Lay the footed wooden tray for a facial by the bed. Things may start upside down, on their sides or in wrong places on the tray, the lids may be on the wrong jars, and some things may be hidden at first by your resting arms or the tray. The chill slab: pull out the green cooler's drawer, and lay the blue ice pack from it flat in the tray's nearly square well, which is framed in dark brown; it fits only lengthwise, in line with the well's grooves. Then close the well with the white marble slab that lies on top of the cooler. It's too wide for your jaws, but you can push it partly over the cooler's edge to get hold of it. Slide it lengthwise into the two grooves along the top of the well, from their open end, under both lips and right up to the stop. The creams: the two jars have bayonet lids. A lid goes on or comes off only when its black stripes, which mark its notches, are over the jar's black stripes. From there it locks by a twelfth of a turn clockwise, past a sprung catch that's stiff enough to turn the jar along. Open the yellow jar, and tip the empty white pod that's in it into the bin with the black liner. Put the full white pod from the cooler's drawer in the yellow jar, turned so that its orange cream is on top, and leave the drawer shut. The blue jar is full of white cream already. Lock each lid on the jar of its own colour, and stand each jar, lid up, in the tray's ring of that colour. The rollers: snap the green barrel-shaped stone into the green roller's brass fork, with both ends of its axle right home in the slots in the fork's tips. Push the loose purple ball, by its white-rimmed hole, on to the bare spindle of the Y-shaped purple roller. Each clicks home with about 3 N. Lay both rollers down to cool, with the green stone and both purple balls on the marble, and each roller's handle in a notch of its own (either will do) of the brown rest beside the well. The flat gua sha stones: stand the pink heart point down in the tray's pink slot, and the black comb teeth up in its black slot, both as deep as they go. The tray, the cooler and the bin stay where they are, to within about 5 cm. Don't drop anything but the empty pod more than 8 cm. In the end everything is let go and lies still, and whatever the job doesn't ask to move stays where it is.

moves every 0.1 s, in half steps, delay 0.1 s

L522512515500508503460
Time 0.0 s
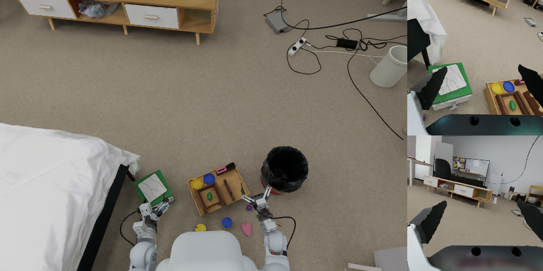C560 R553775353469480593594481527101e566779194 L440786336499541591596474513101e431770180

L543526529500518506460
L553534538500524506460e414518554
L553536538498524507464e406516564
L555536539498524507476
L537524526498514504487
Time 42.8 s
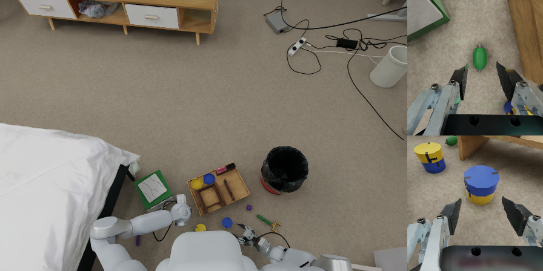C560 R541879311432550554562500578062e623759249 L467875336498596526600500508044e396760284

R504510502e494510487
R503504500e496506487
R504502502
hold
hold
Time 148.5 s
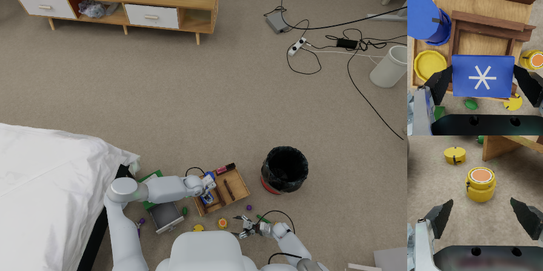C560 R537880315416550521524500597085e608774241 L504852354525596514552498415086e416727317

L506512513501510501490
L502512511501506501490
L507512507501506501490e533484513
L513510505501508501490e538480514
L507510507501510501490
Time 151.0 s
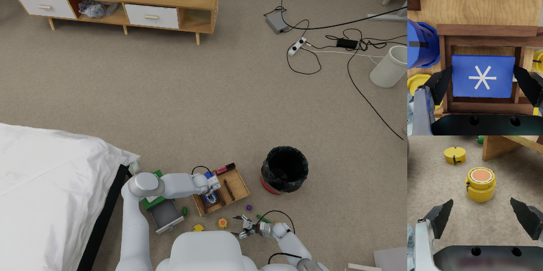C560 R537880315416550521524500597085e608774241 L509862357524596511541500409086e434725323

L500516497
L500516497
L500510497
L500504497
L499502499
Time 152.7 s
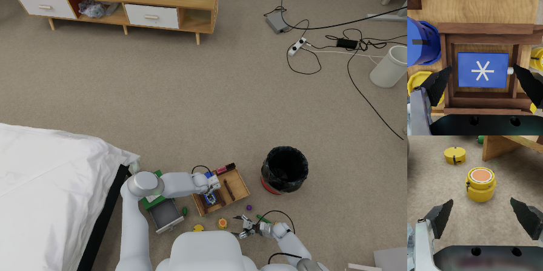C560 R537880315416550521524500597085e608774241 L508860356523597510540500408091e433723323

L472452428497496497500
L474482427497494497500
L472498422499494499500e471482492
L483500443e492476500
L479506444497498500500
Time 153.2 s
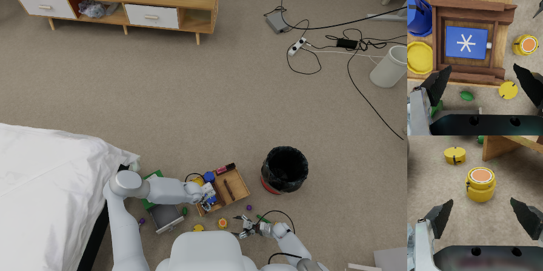C560 R537880315416550521524500597085e608774241 L501850342523596512546500411090e420715321

L471514445500494500500
L468522429497494500500
L480516440
L483520445497496500500
L480530445500494500500e493518495
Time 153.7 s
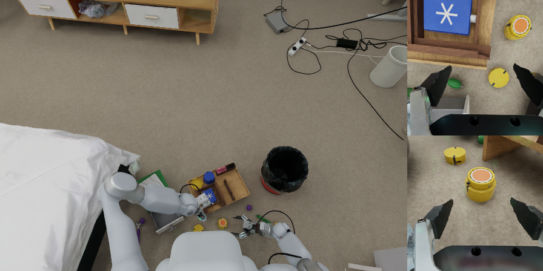C560 R537880315416550521524500597085e608774241 L494853330522597513549501413090e415716319

L474540427497492500500e490528492
L481526447
L485530451497496500500
L485538457499496499500
L481544447497496500500
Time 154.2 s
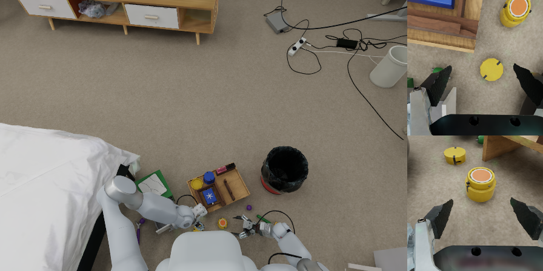C560 R537880315416550521524500597085e608774241 L490861319522596515553501415090e413722317

L484534458
L493520474500496500500
L495518480e491524490
L498520480
L497520481
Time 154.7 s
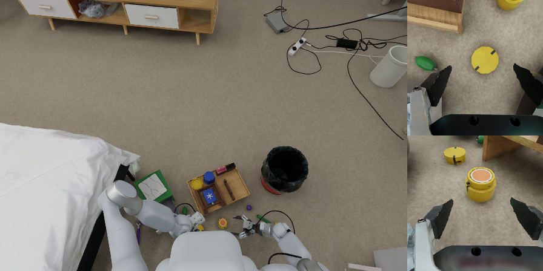C560 R537880315416550521524500597085e608774241 L487867312522596515555501417090e412728315

L496514490
L495512491500498500500
L496512490
L496514490
L496514490500498500500
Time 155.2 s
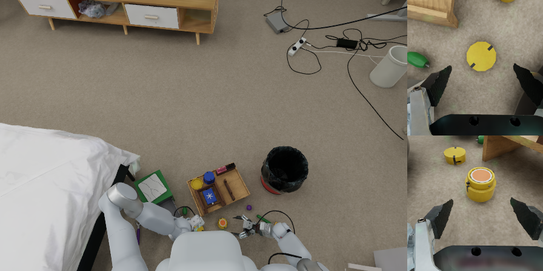C560 R537880315416550521524500597085e608774241 L486871308522596515556500417090e412732314

L497510494
L499504496
hold
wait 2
R480512505 L504522504
R464520508500498500500 L507542507
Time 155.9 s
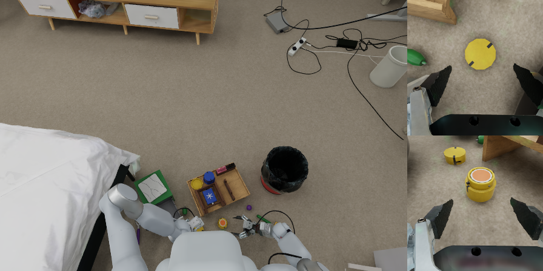C560 R536881315416550521524500597085e608775242 L486874307522596515557500418090e412734313

R469516507 L504536504
R480516508 L504530504500498500500
R481518506 L507528505
R474514504 L507528505
R483512502 L505520506e499520490
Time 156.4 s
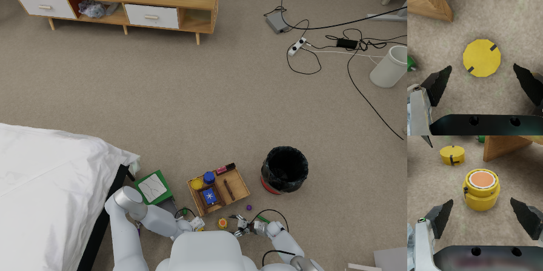C560 R529884317416550520523500597085e603778244 L487882308521597515557500418090e415740313

R489510502 L506516503e496518490
R489510502 L504514502
R487508504 L504514502
R489510502 L506514503
R489510502 L507514502
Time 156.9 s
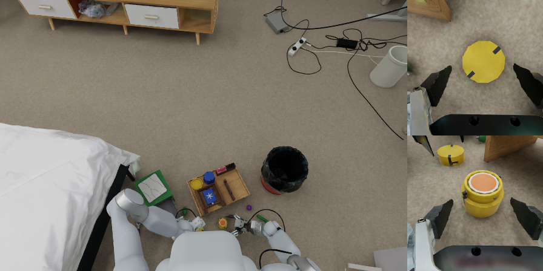C560 R526886318416550520523500597085e600780246 L488886309521597515557500418090e416744311

R490508501 L506510503
R494504500 L504504502e495510494
L504500502e493506493
hold
hold
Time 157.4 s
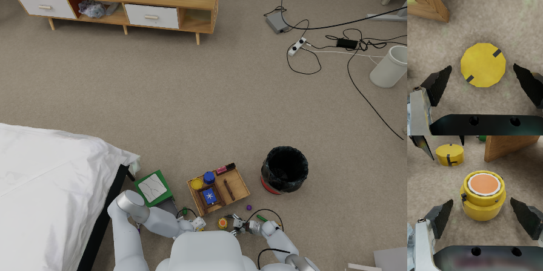C560 R524887318416550520523500597085e599781246 L488887309521596515557500418090e416745310

hold
hold
R500500500500500500460 L500500500499500499460
R500500500500500500460 L500500500500500500460
R500500500500500500460 L499500501500500500460
R500500500500498500460 L501500499500500500460
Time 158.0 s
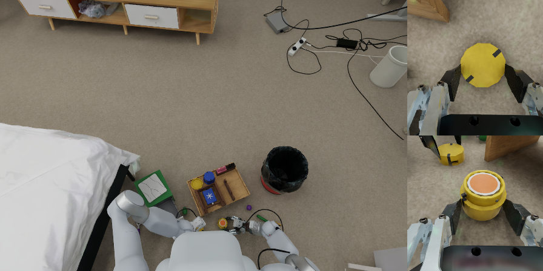C560 R524888318416550520523500597059e599781246 L488888310522596515557500418062e416745310

R500500500500498500460 L501500499500500500460
R500500500500500500460 L500500500500500500460
L501472499
L503442500
R500474500 L518410511502508496490
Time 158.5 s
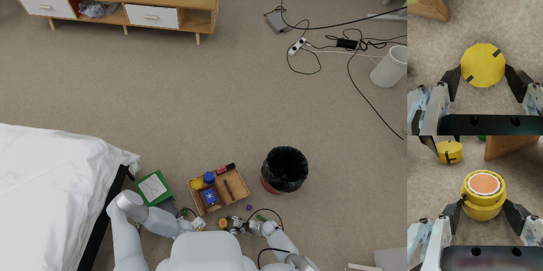C560 R524888318416550520523500597060e600780246 L488885309521597515557500418062e415743311

R500448500 L532394520505514493490
R495414507501492499490 L541390527506520492490e471438510
R485394511503484497490 L547392528508522490490e474440507
R476386519504474496490 L548392529508522490490
R474392519505466493490 L548392529509524492490
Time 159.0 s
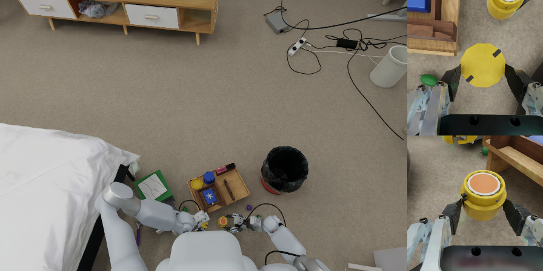C560 R524872318416553512515501599060e609774245 L496860314529595515545501411062e409728314

R472402523506464492490 L545392532509522492490
R472412523506466492490 L545392529508522490490
R478436517505472493490 L538410527507520493490
R484456515504478496490 L529430523506514495490
R490472509502484496490 L522448515504510496490
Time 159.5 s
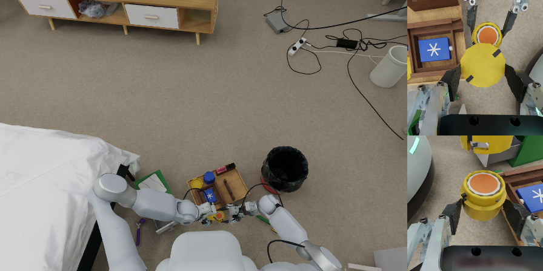C560 R519852322420559491487498599060e613769255 L506836321537592514528504404062e408711316

R488478508500486497490 L518458511504508496490e519448509
R490480507501490499490 L514468509503508497490e522448510
R490480509503488497490 L510486508503508500490
R490482507502484496490 L510498508
R487480512503486497490 L510504508501504499490
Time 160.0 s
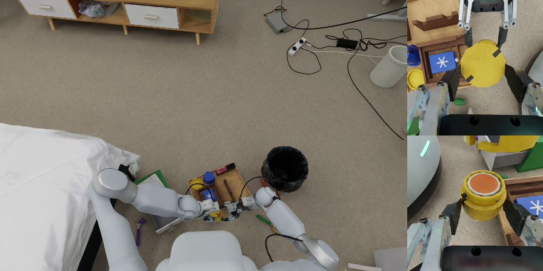C560 R517849322423562483477498597060e612768261 L510828323540590514522505402062e411702317

R491486511502488496490 L510504508e520488507
R493488507500488497490e498486537 L507504507e521486508
R490488509500486497490e495486545 L501502504
R492494510503482494490 L498500504
R491496508502488496490
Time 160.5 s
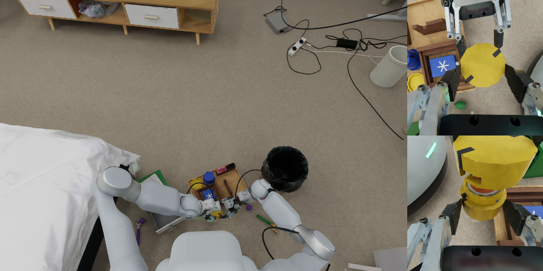C560 R515845324428564474465498594060e610767269 L512829324541590514520506402062e415700319

R494496505
R500498503e504492510
Re505492509
hold
hold
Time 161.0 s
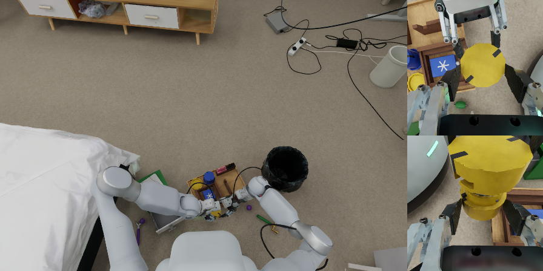C560 R514845325430566471460499592060e609766274 L512829324541590514520506402062e415700319

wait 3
L500512500
L500522503
L499524501499498499490
L500520500
L501518499
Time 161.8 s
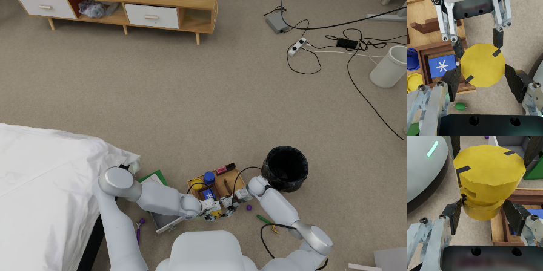C560 R514845325430566471460498592060e609766274 L512832325542590514521506402062e416702319

L501516499
L503516497
L503516500
L503516500
L500510500
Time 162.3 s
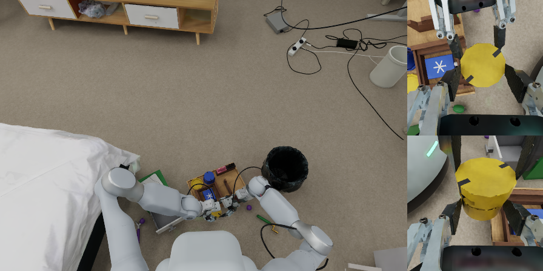C560 R514845325430566471460498592060e609766274 L513836325542590514521505402062e417705320

L500504500
hold
hold
L500502500503514503490
L500502500506526503490
L499500501506532503490
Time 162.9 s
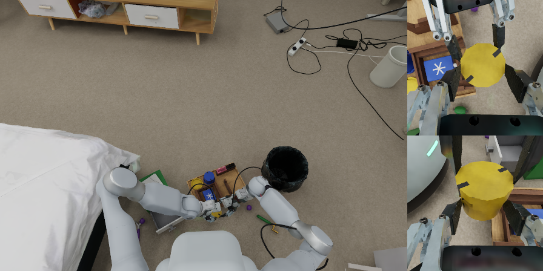C560 R514845325431566471460498592060e609766274 L513837325542590513517506402062e418705320

L499500501506534503490e506488500
Re508484512 L499500501507536505490e503494500
Re511482515 L499500501508534503490
L499500501508536503490
L499500501507536505490
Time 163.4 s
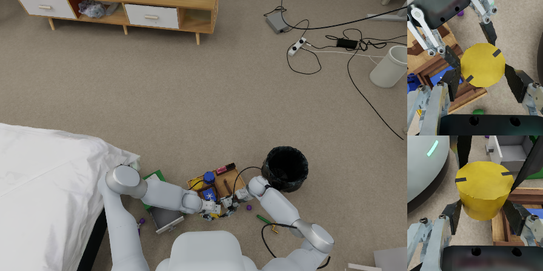C560 R514845325431566471460499592060e610764275 L513837325542590504482513402062e421702321

L497500503506532503490e504498502
L497500503506530503490e494506500
L499502499501516501490
R503502497e505488509
R502502496e507490507
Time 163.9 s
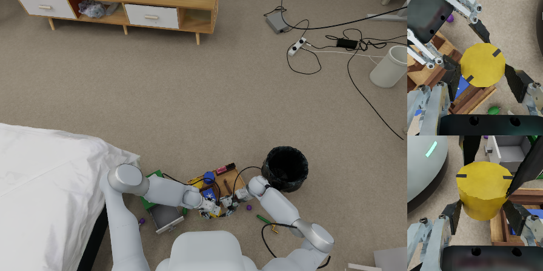C560 R514844326430566471461498592060e610764275 L513836325540591499460516410062e423700322

hold
hold
hold
R501500499500498500518
R501500499500498500518
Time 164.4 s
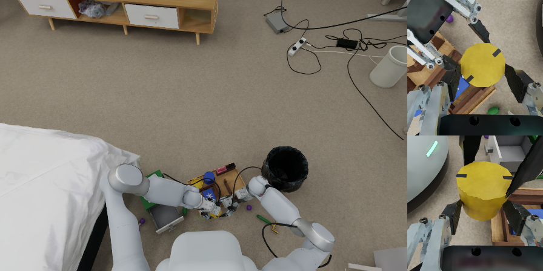C560 R514845325430566471460498592060e611762276 L513837325540591498460516410062e423700322

R501500501500500500515
R501504501500502500505
hold
hold
hold
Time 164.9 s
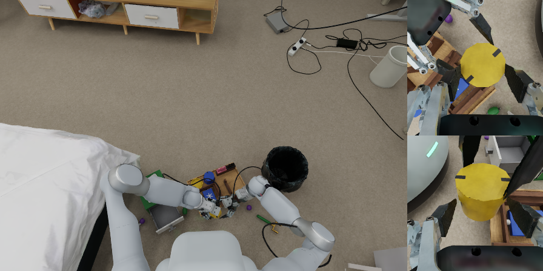C560 R514844325430565471460498592076e611762276 L513837325540591498460516410062e423700322

R514490503
R525478510
R540462520
R545450529 Le482516495
R541454527e526460511 L494498514499490501490e471522492
R533464521e523460514 L490496525497480500490
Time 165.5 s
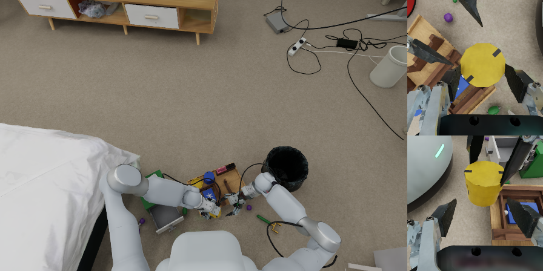C560 R522837328430565470460499592076e615758276 L512837325540592499461516409062e422701321

R519482509 L481494542496472501490
R506494503 L475494553494466503490
L472494558497462503490
L472494558497462503490e469516487
Re504486510 L471498554494462503490
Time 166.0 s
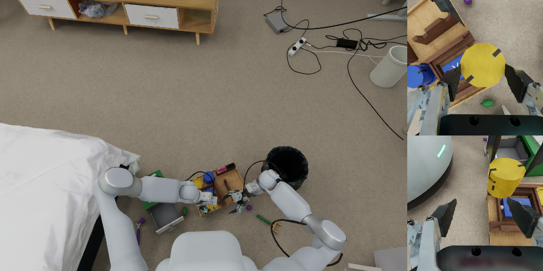C560 R525834330430566471460498592076e617753277 L508836335538592505484512402062e415703319

Re504482513 L473498557494462503490
L472500558494462503490
L472502558496464501490e500500500
L470506557497464503490e506494503
L468506559497464506490
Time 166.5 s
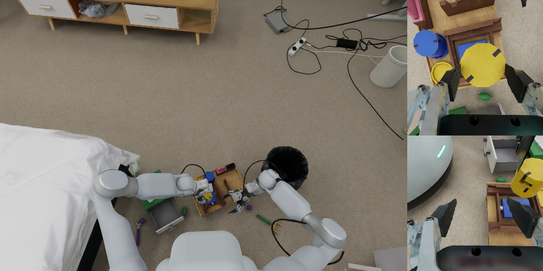C560 R525834330430566471460498592076e618751279 L500836349533594512522505403062e411707318

L469510558496464504490
Re505484512 L472514558494462503490
Re505482512 L469520555494462503490e522502510
L469520558494464503490e531494513
L477510540498480504490
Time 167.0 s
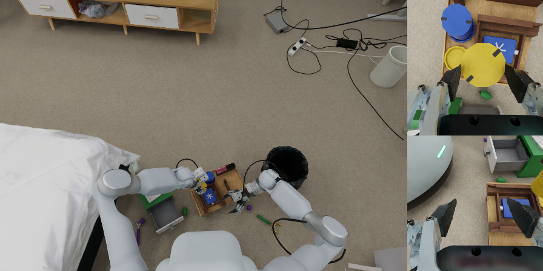C560 R525834330430565471460498592076e619750280 L493840362525595516553501415062e414708319

L479512536500482503490
L483520526496480501490e521504508
L485522528497480503490e528500510
L483516526500486503490
L488512522499490501490
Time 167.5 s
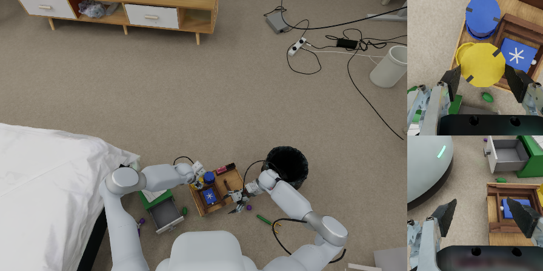C560 R525834330430565471460498592076e619749280 L489843369520596518566500425062e419709321

Re502486509 L491514514499492501490
Re504486510 L494512511500494500490e520498507
L497512508500494500490e520494507
L491510511499494501490
L491510514499494501490
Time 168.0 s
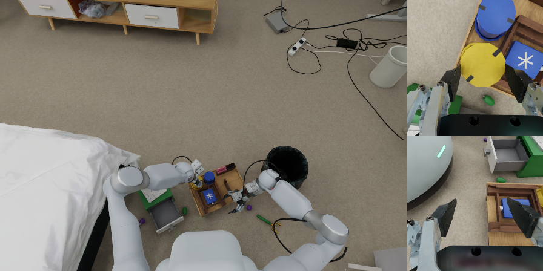C560 R525834330430565471460498592076e619748281 L487847373518596519572500431062e422709322

L494510508
L500506503
hold
hold
hold
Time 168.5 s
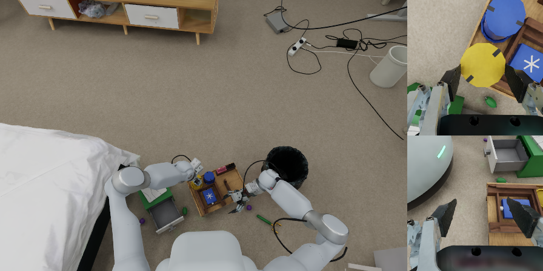C560 R525834330430565471460498592076e619748281 L486848375517597519574500433062e423711322

hold
hold
hold
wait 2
L500514500
L500524500
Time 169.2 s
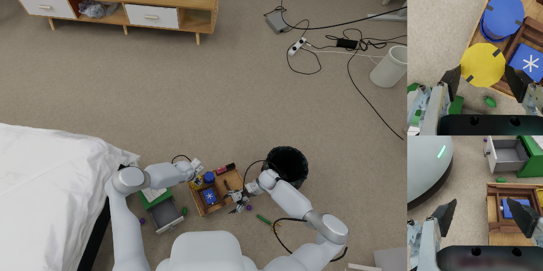C560 R525834330430565471460498592076e619747281 L486848375517597519574500433062e423711322

L500528497
L499520499
L499516499
L500516500
L500516500
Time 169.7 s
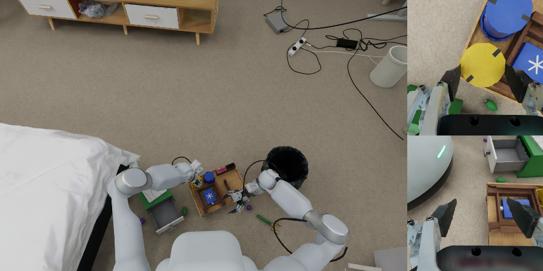C560 R525834330430565471460498592076e619747281 L486853375517597519574500433062e424714322

L500516500
L499516501
L500512500
L499506499
hold
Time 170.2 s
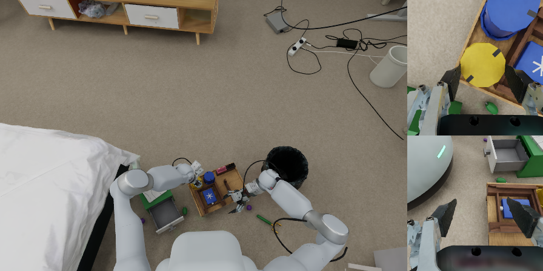C560 R525834330430565471460498592076e619747281 L486856375517597519574500433062e426717322

hold
hold
L499502499500500500514
L499502499500500500512
L499500499500500500510
hold
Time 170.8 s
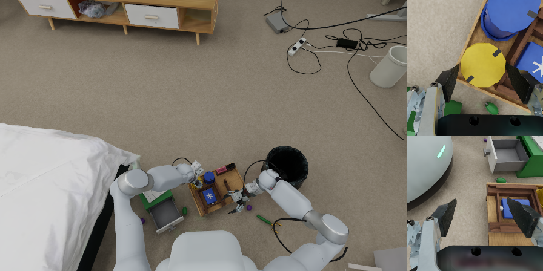C560 R525834330430565471460498592076e619747281 L486857375518597519574500433071e426717322

hold
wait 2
L500470500
L499440499
L490444477504486499500
L480466451504472499500
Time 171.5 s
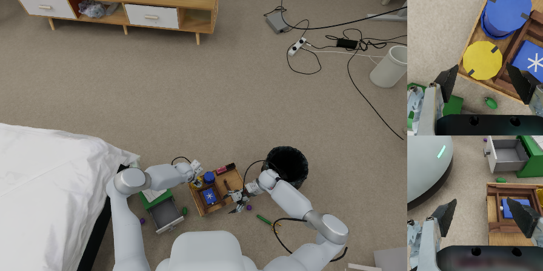C560 R525834330430565471460498592076e619747281 L485852374517597519574500433072e424713322

L486490440499480499500
L493496444502480496500
L483498443506470497500
L482506441501478499500
L489506437500480497500
